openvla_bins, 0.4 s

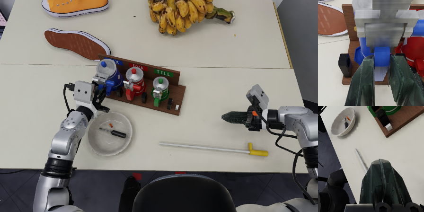R 194 32 589, -83 -1 55, 50 -43 75, 0. L -186 -59 663, 27 -69 67, 96 25 -13, 14. Camera 678, 0 -39 -92

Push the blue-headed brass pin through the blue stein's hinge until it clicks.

128 128 128 128 128 128 0 128 128 128 127 128 128 0
